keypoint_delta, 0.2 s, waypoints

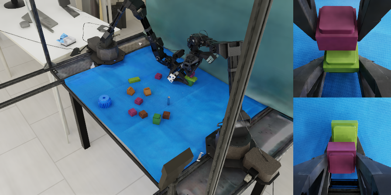R 238 818 1184, 0 100 2, -59 1 -81, 31. L 229 873 1186, 73 42 -53, -59 0 -81, 31. Camera 891, 0 64 77, 100 0 0

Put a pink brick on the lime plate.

R501505497492501485509500508 L501500498510498512493498488
